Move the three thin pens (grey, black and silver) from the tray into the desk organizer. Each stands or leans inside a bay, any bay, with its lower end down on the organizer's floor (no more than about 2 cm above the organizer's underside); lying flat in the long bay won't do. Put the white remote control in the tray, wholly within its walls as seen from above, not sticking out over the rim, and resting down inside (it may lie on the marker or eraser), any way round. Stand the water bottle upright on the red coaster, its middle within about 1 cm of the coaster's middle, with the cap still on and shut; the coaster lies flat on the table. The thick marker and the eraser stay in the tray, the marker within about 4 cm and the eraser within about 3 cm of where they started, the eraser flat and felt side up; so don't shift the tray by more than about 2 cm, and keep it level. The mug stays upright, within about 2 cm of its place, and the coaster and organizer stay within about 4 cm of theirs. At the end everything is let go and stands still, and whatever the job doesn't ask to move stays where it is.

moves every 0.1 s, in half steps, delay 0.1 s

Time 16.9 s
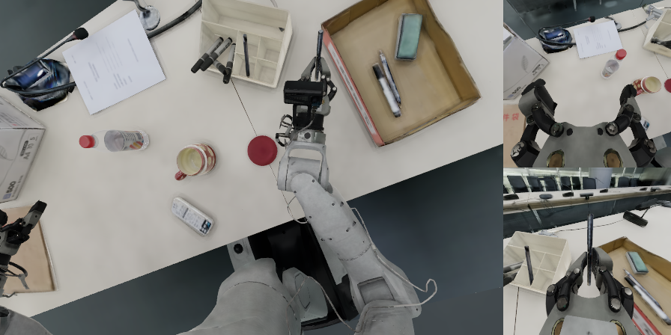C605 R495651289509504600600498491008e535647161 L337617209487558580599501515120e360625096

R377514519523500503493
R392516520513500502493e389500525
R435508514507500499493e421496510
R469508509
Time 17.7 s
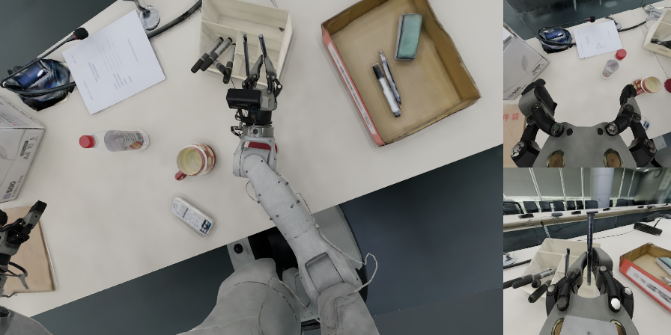C605 R470654292509488599600500491008e510649166 L337617209487558580599501515120e360625096

R504496502
R504496502
R504496502
R504498502
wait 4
R492514498
R487530496
R475558492
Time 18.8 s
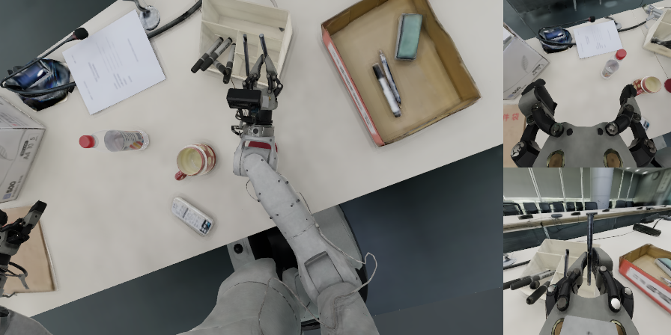C605 R470655292509487599600500491008e509649167 L337617209487558580599501515120e360625096

R469574491498502499493
R472566493e453490504
R480546495e465492503
R490524497
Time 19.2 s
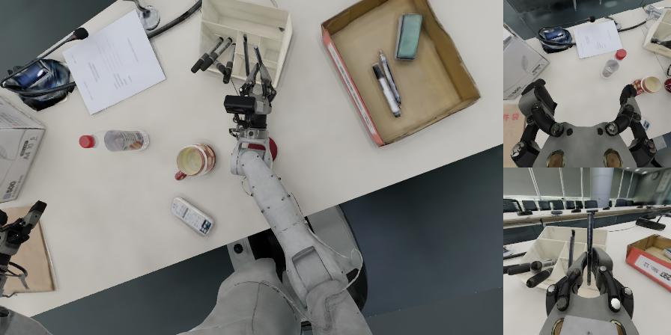C605 R465667291510487599600499490008e502648168 L337617209487558580599501515120e360625096

R492514498
R494506499497500501520
R496504498497500501520
R498500499500500500515
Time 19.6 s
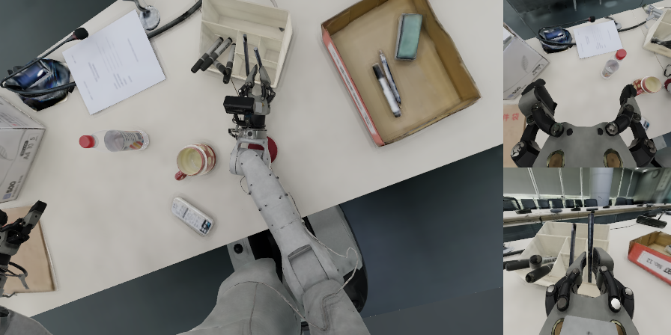C605 R464670291510488599599499490017e500647168 L337617209487558580599501515120e360625096

hold
R497502496
hold
hold
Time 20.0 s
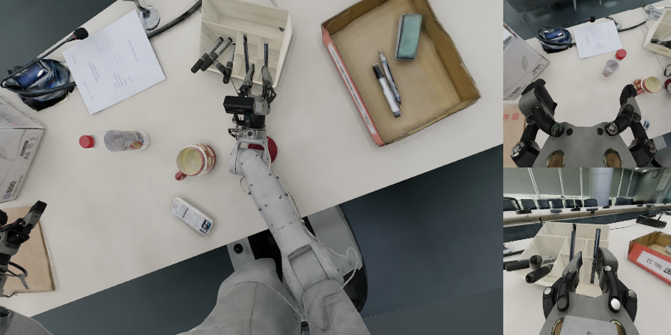C605 R464669291510488599599499490026e500647168 L337617209487558580599501515120e360625096

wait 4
R498496486
R495492473
R495484453
R495480437
R530486448490488506500
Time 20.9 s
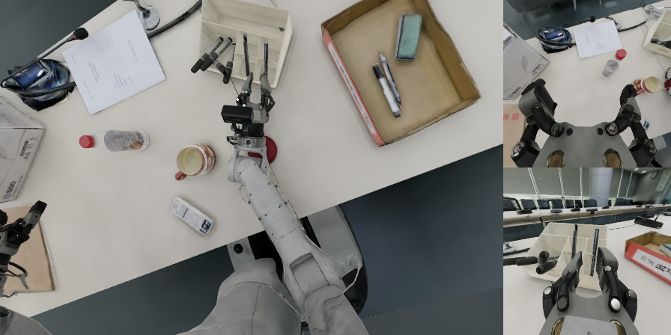C605 R463667284510488599599499489026e504648162 L337617209487558580599501515120e360625096

R565492463482480509500
R605488474475474505500
R612492477468468506500
R623488485465468503500
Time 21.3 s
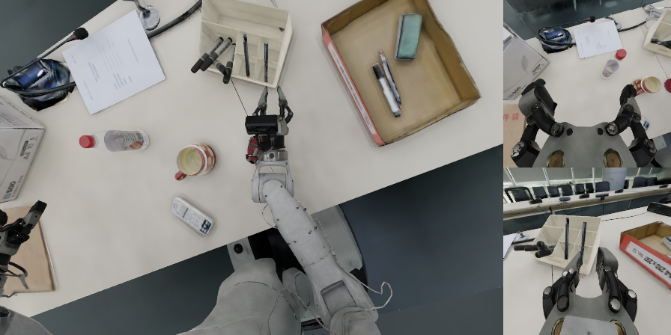C605 R476667277494505600600505506026e523648150 L337617209487558580599501515120e360625096

R622492489462466499500
R619490494459468493495
R620492502457470488495e607452518
R614492508457474483495e590456540
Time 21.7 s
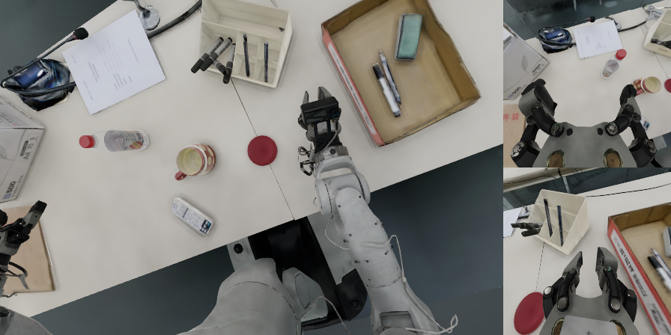C605 R498668274470536588595511528024e550640147 L337617209487558580599501515120e360625096

R617496511456478480500
R610498517453480479500
R612502522451484478500
R608502529451488478500
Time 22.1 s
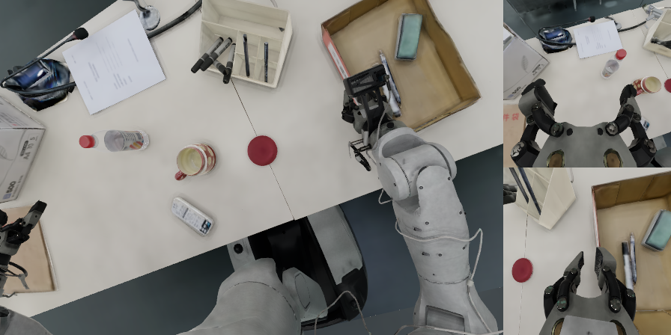C605 R520670274463569563591512540020e566631160 L337617209487558580599501515120e360625096

R607510531451492478500
R600518537453496479495
R594528536453498479495
R568532534466500483500
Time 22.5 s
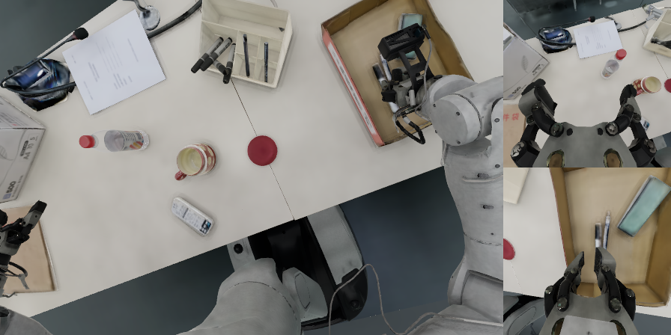C605 R541675278472591530590514541018e573619182 L337617209487558580599501515120e360625096

R543532530477502488500e484462577
R515528519485500495500e488472550
R512516513492500494500
R501506507
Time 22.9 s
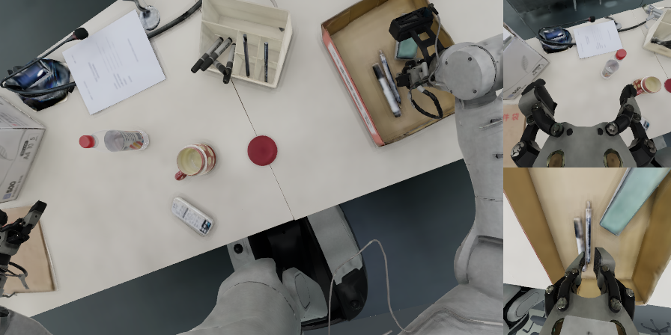C605 R548682283480597515592513538016e571613196 L337617209487558580599501515120e360625096

hold
hold
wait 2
R497512501
R494526504
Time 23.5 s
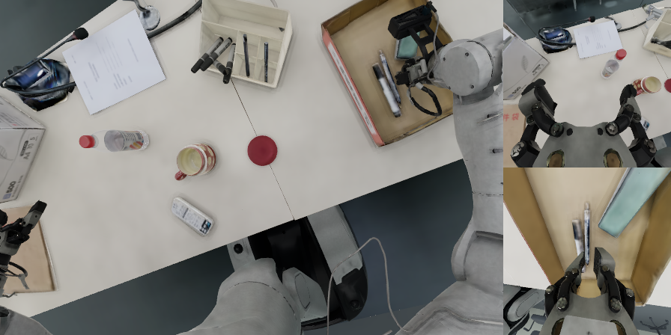C605 R548682283480597514592513538016e570613197 L337617209487558580599501515120e360625096

R488540505
R487548507497500501500e483506516
R490540506e488500516
R496526504
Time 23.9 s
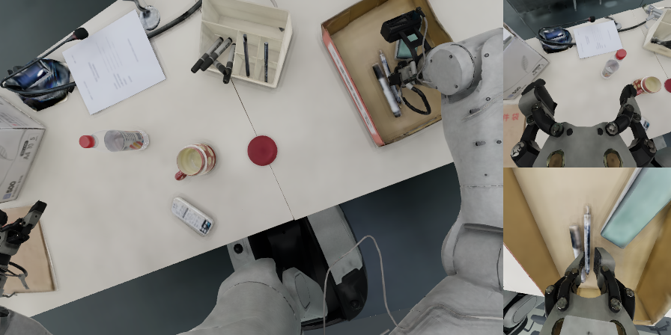C605 R546691284480597513592513538016e567615199 L337617209487558580599501515120e360625096

R496514504
R496512500
R499510497500500500484
R501504498500500500484
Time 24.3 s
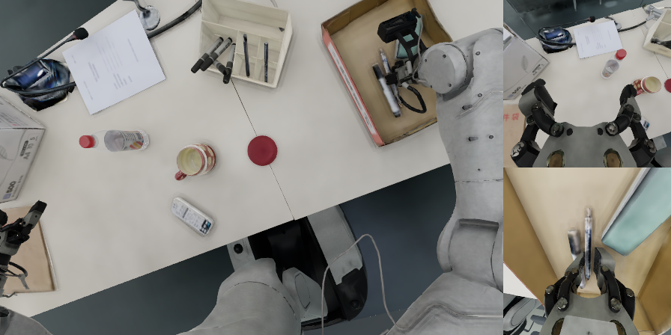C605 R546693285480597513591514538013e566615201 L337617209487558580599501515120e360625096

R502500501500500500490
R502500501500500500490
R500500500500500500490
hold
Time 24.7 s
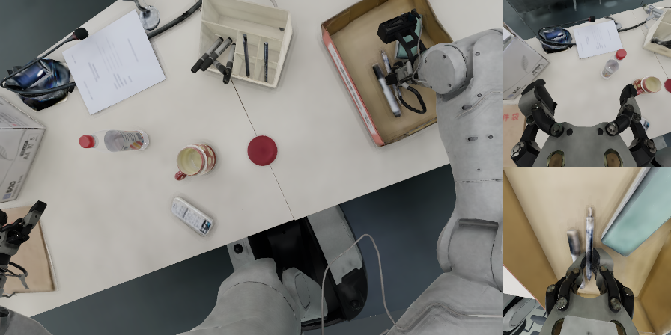C605 R546693285480597513591514538010e566615200 L337617209487558580599501515120e360625096

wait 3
R498486499
R496470498
R489442504509496504490
R479424510516492508490
R464414513531482513490
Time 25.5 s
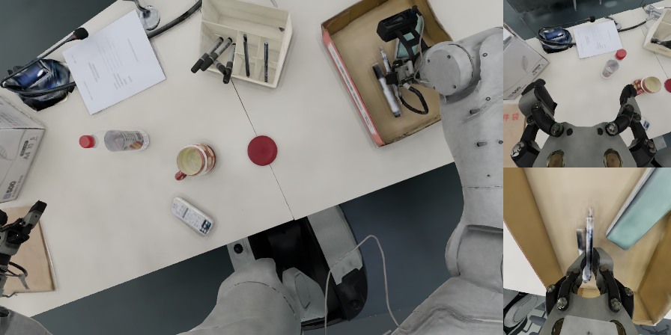C605 R543686285477596516590515540010e569612198 L337617209487558580599501515120e360625096

R450410515546474521490e563436453
R442418509548476524490e560436447
R437430505547482526490
R425440503547490530490
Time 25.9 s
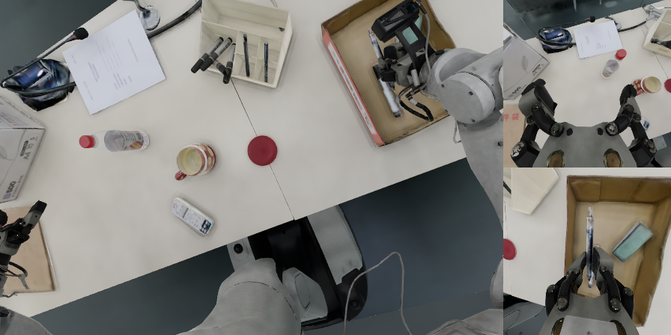C605 R531667290458581541581513558010e579604189 L337617209487558580599501515120e360625096

R419446502548496533490
R406454500545508536490
R400456504543518535490
R394462503543528530490
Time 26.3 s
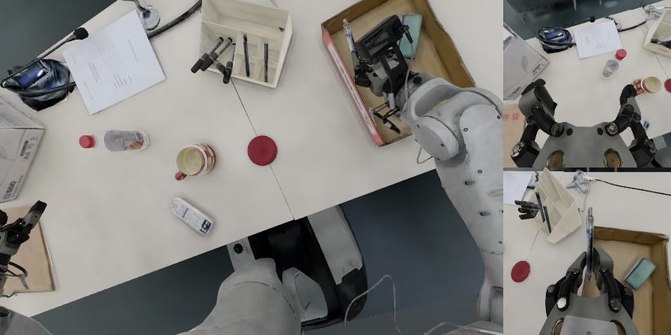C605 R514656292444550566579509560010e578613178 L337617209487558580599501515120e360625096

R391472499539536529490e427606459
R386480495536542522490e402610472
R386484497531548518490
R382490495530548511490
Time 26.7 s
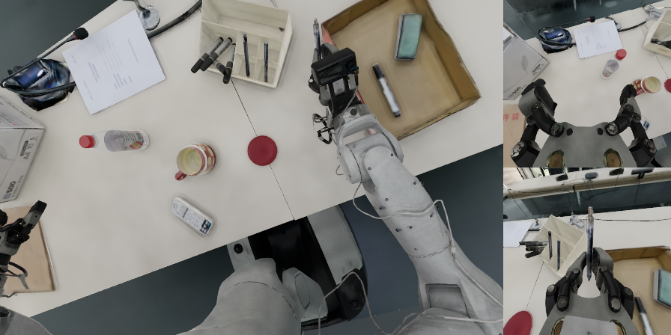C605 R495652293464520591593507536010e562633171 L337617209487558580599501515120e360625096

R381496497529550505490
R390508497521546502490
R399510497516540499490
R433510500508524497490e367518489
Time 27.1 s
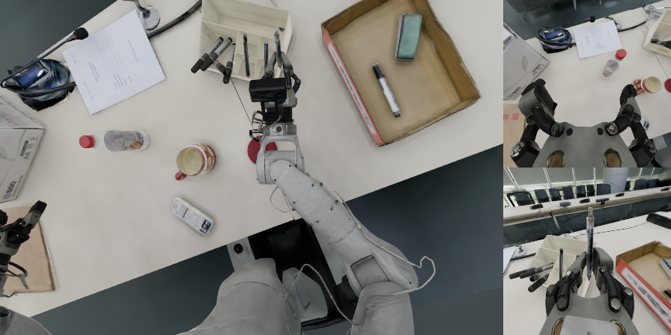C605 R476652292499500600600504501010e533647172 L337617209487558580599501515120e360625096

R455508500504512497490e404508477
R495510502500510500490
R501506503
R505498503
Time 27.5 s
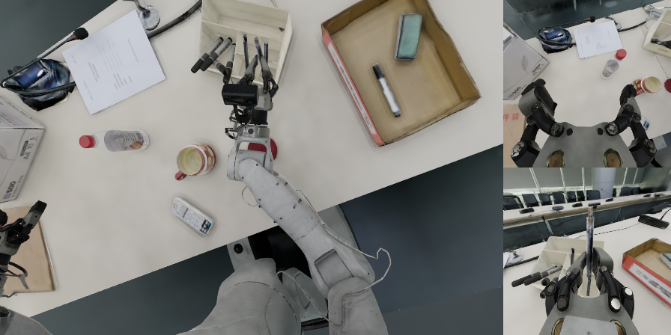C605 R467653292507497600600503493010e516649171 L337617209487558580599501515120e360625096

R504498502
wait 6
R501512498
R503524495
R504552488e477502466
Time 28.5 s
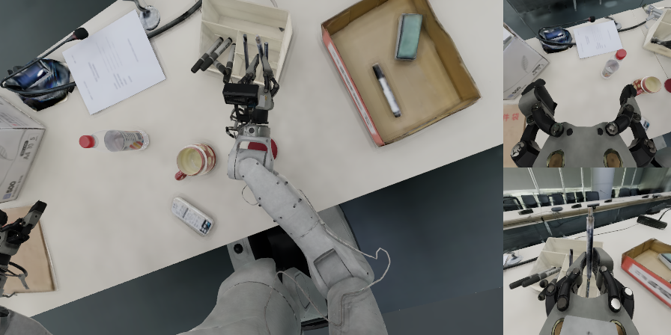C605 R468654292508496600600503492010e515649170 L337617209487558580599501515120e360625096

R506570483499498502490e471502459
R509572482
R512560486
R504540491
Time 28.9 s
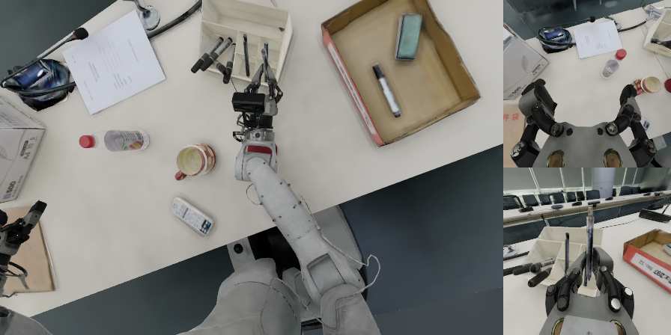C605 R469665289508496600600504493010e511649165 L337617209487558580599501515120e360625096

R504532493
R500518496e484498488
R500512496e484498488
R502508496498500499518
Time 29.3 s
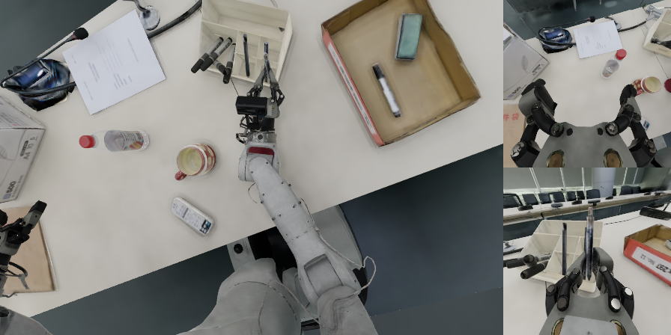C605 R469669288507496600600504493010e510649164 L337617209487558580599501515120e360625096

R503506499498500499518
R501504498500500500514
hold
hold
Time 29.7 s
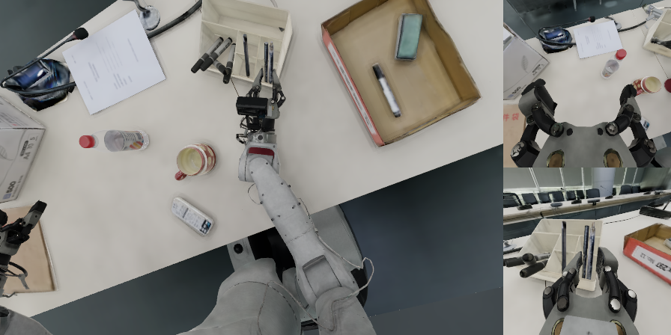C605 R469670288508497600600504493026e509649163 L337617209487558580599501515120e360625096

hold
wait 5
R499494488
R497488474
R492476445
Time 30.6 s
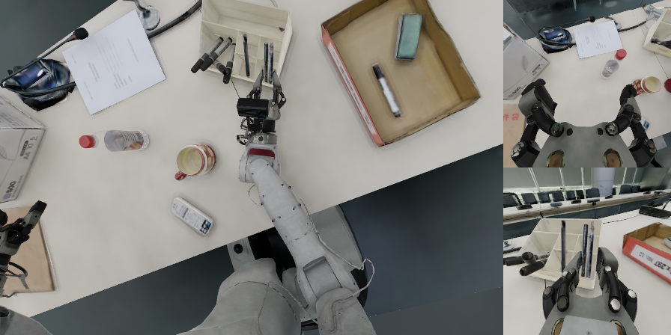C605 R470670287508497600600504492027e510649161 L337617209487558580599501515120e360625096

R487466422498498499500
R468462408487478496500
R454460403479460494500e574488418
R451460402476452490500e585482433
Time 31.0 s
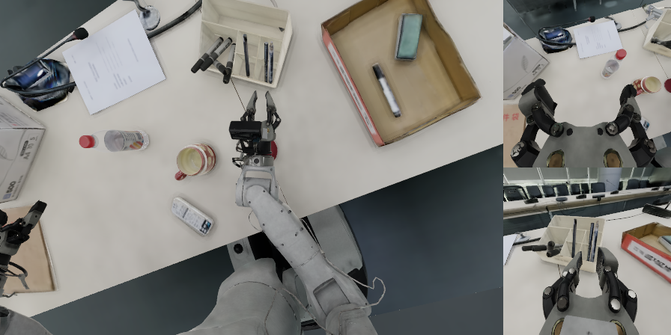C605 R465664272498504600600501502027e518649150 L337617209487558580599501515120e360625096

R451470402472454488500
R447472404474450485500
R445476408474448485500
R447482409476448481506
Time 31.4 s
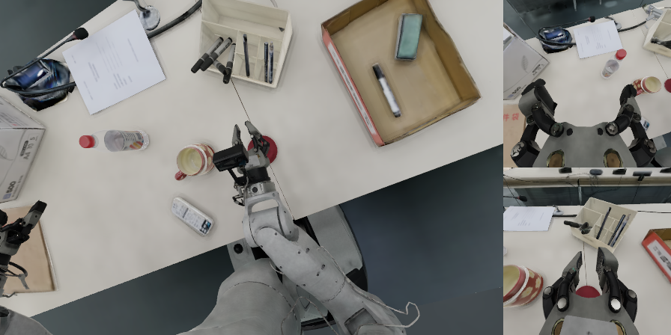C605 R454659252465526590593496538027e533645142 L337617209487558580599501515120e360625096

R446484411476450481506
R446490411477450479513
R446492411478452478510
R444500410478454476519
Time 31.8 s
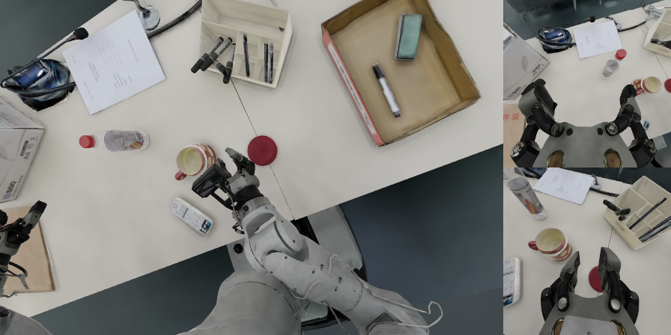C605 R443659233442549565572494569038e541644147 L337617209487558580599501515120e360625096

R440502410478454476514
R439510407477458475522
R435512405478462473516
R434524400478464471521
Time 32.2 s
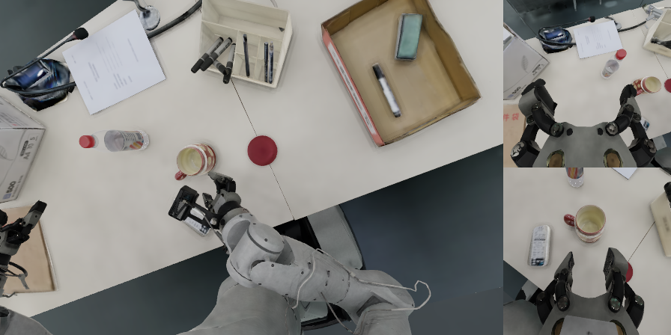C605 R432662213438571534546497589062e534648157 L337617209487558580599501515120e360625096

R431530401478468471514
R449526428484478479511
R466514456492488489505
R478530469499488484506e489466647
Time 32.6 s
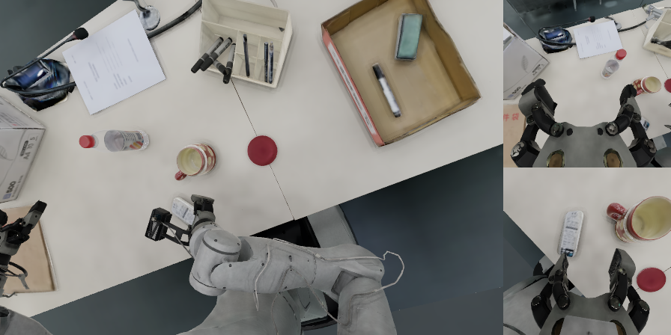C605 R421667195446584511529506596081e521649172 L337617209487558580599501515120e360625096

R463540439489486481500e457462622
R462550450495486479500
R460550451493490483500
R472538462494494490500
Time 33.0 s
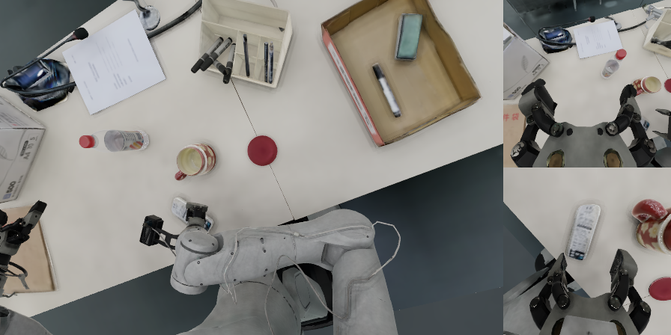C605 R414676184456590501522510597086e516644191 L337617209487558580599501515120e360625096

R487522482e484486528
R496510496e495484533
R501506507
R503502504
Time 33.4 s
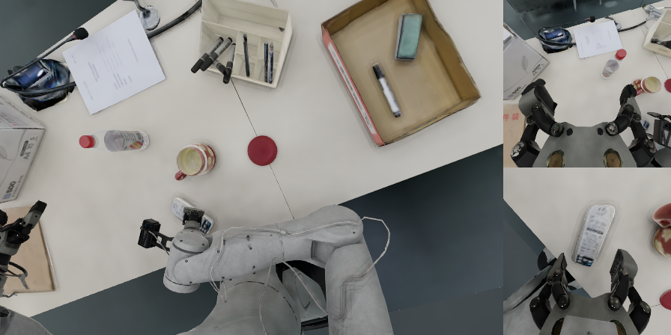C605 R411680180459591498521511597086e511642193 L337617209487558580599501515120e360625096

hold
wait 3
R495514497500502500500
R488526496500504500500
R482546496502506501500
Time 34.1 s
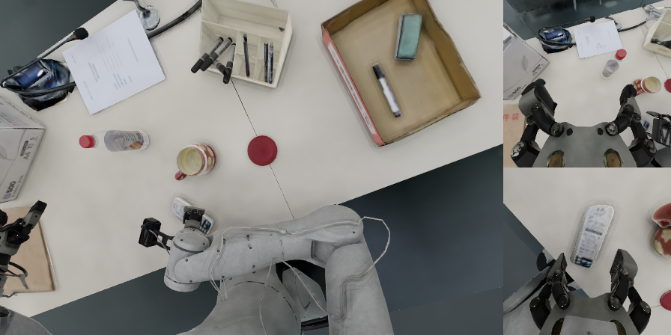C605 R410681181459591499522511597086e511642193 L337617209487558580599501515120e360625096

R476556495502506501500e487498500
R483550494e487494509
R486534502
R488518501
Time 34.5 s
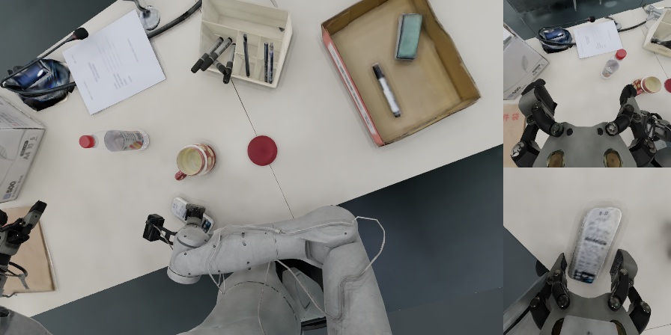C605 R406691180458591501525510596086e509642192 L337617209487558580599501515120e360625096

R495508497
R497502496500500500460
R497502496500500500460e498496508
R499502497500500500460e497496510
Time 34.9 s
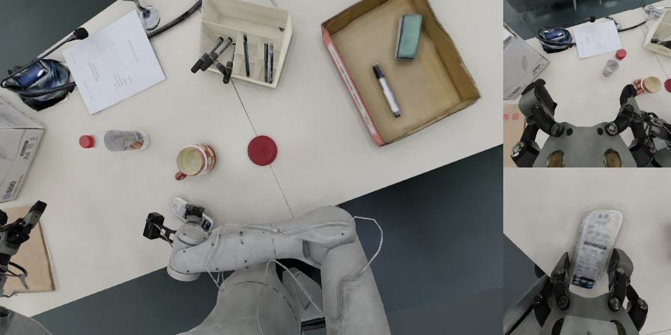C605 R405693180458591501525510596070e508642192 L337617209487558580599501515120e360625096

R499502502500500500460
R501500503500500500460
R501500503500500500460
hold
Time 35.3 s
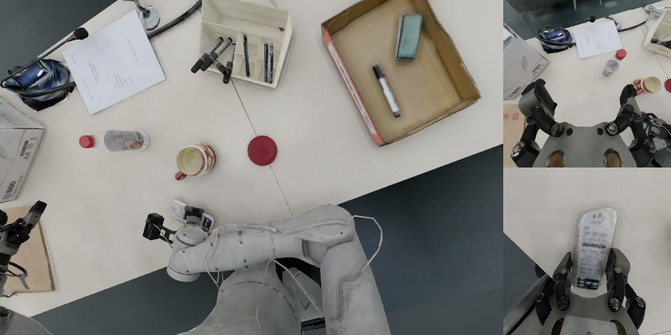C605 R405693180458591501525510596065e508642193 L337617209487558580599501515120e360625096

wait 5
R500486500
R499470502
R503442508497504505490
R507420517494508513490
R529410537489512517490e553480542
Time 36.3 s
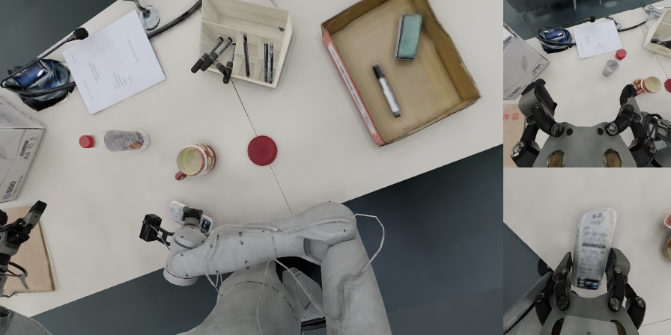C605 R407685181457590501526512596065e510641196 L337617209487558580599501515120e360625096

R549408554486516520490e580476546
R569418577486520520490
R580428582483522521490
R591444586480524517490
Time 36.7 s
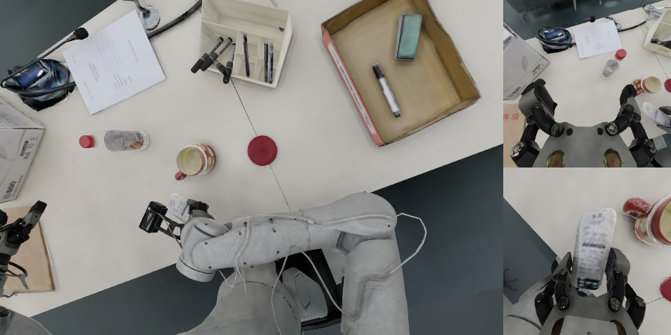C605 R418669192446584496535527590065e526637201 L337617209487558580599501515120e360625096

R594454589479526514490e623468485
R596464595480530513490e615462479
R599470598479530510490
R601478597479532505490
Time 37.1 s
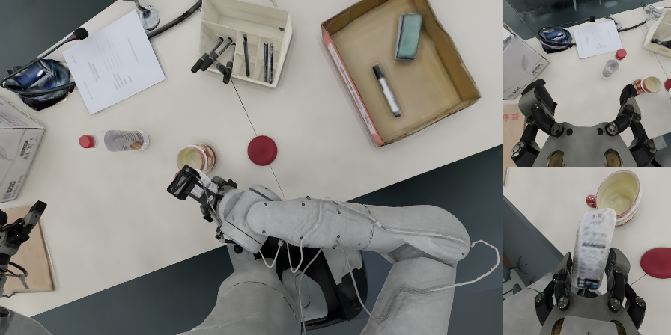C605 R436660209436577494546545577065e550631198 L337617209487558580599501515120e360625096

R600482599481534502490
R600488599483534498490
R599490601482534496490
R599494601484536492490
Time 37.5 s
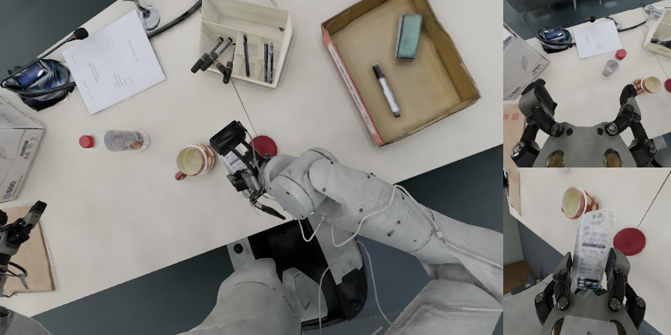C605 R456656228435576497561555557065e565622193 L337617209487558580599501515120e360625096

R601496602486536488490
R600500599489536486490
R598502600491538482490
R595504596495538479490
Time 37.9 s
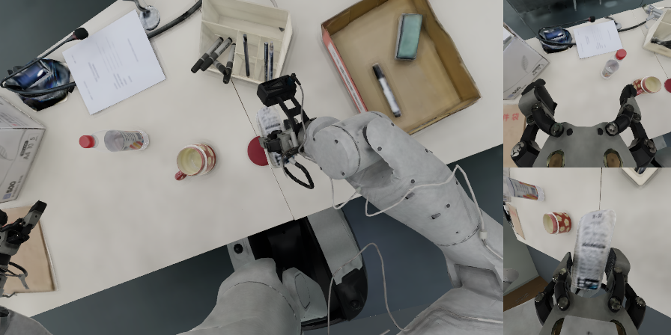C605 R477656248442581505578553533065e571615193 L337617209487558580599501515120e360625096

R593502600497538479490
R593506600500538478490
R591510599503538477490
R589514596505538476490
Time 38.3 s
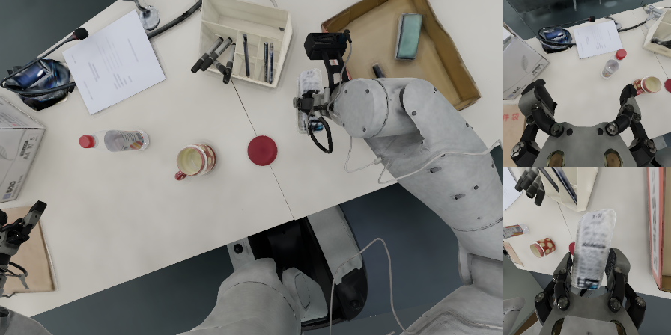C605 R496658268460590518592540508065e571611197 L337617209487558580599501515120e360625096

R586516596507538477490
R584522596510536476490
R582526595510536476490
R577536592511534479490
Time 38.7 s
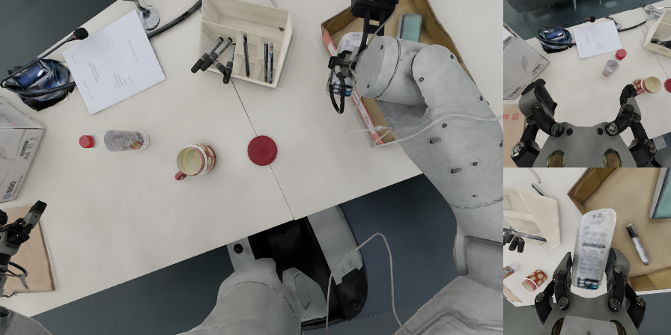C605 R516663288484594531596522483065e568610203 L337617209487558580599501515120e360625096

R573542592512532479490
R553550569510524485490
R532550547507516490490
R515538523503510495490
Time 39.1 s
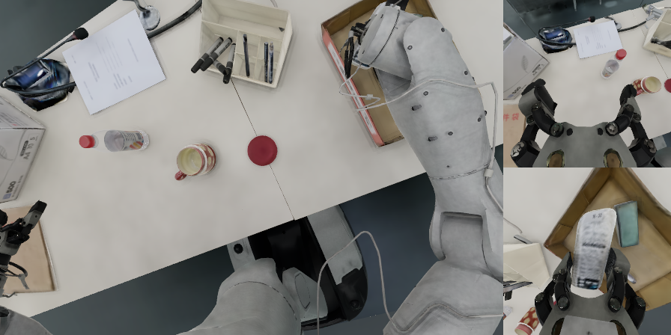C605 R530671304504592540593511465065e561613208 L337617209487558580599501515120e360625096

R503526508502504496490
R498512504
R496508500
R496502500
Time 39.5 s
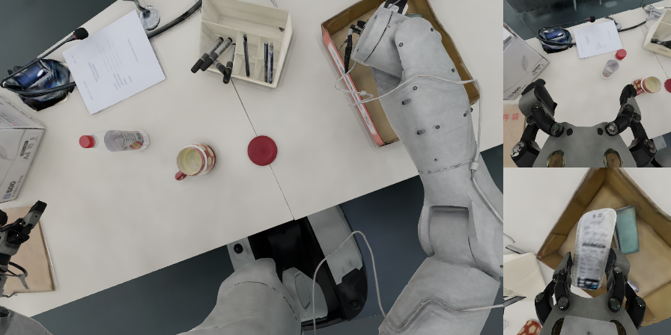C605 R531676306508591541592509462065e558615209 L337617209487558580599501515120e360625096

R496502500
hold
hold
hold
hold
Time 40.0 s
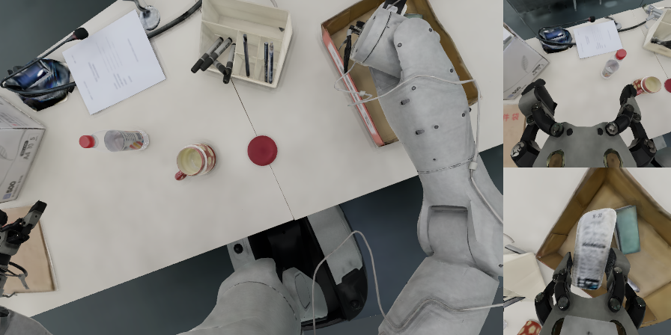C605 R531676306508591541592509462065e557616209 L337617209487558580599501515120e360625096

hold
R498514495499496502490
R498528490499492502490
R499554488
R500572491500496500490
R499564493
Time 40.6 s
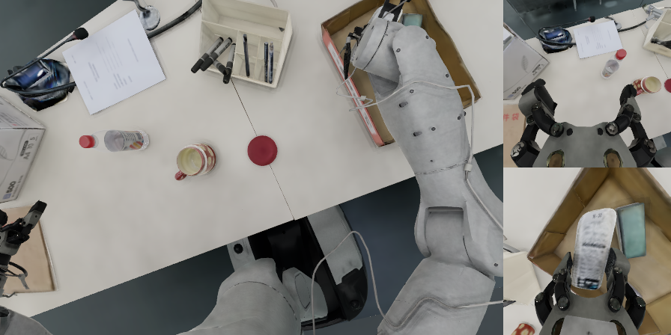C605 R531683306506590542594510466065e557618207 L337617209487558580599501515120e360625096

R501546494
R501524498e484518496
R501514498e487516496
R499506497499502502519
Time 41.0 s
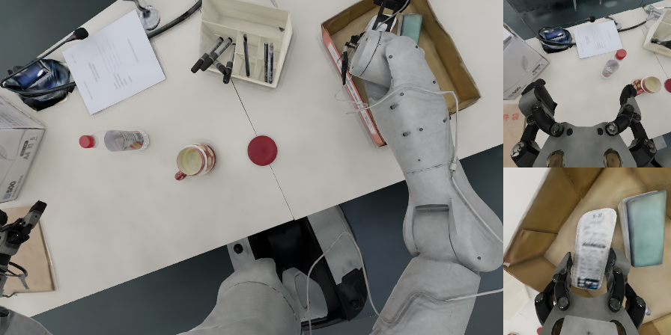C605 R531691305506591542594509467065e554622206 L337617209487558580599501515120e360625096

R501502498499502502519
R501502498500500500516
hold
hold
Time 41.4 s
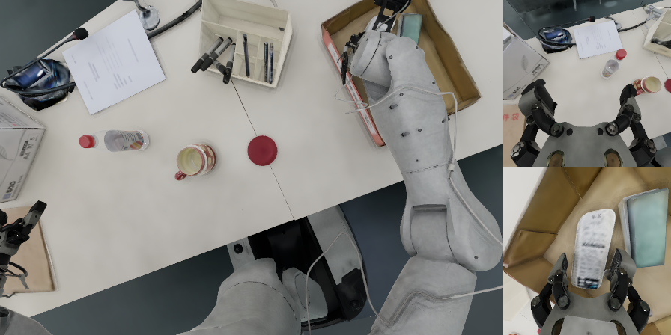C605 R531691305505591542594510467082e553623206 L337617209487558580599501515120e360625096

hold
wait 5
R500490496
R499480493
R501456485
